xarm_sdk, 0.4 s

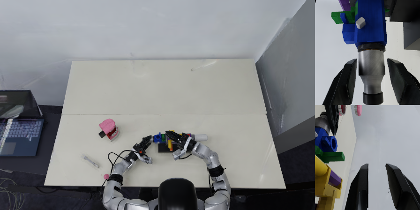R 323 14 198, 50 86 -7, 0 9 100, 22. L 338 99 84, 70 -71 8, 3 -9 -100, 40. Camera -9 57 1138, 45 0 -89, -2 -100 -1
right.set_servo_cartesian([323.1, 14.4, 198.0, 94.2, 2.6, 149.8])
right.set_gripper_position(225)
left.set_servo_cartesian([338.1, 98.5, 84.3, -85.3, -2.2, -135.3])
left.set_gripper_position(412)

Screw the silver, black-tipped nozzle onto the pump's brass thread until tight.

right.set_servo_cartesian([323.1, 14.2, 197.9, 94.2, 2.6, 149.8])
right.set_gripper_position(221)
left.set_servo_cartesian([337.4, 97.8, 85.0, -98.1, -15.6, -135.0])
left.set_gripper_position(419)
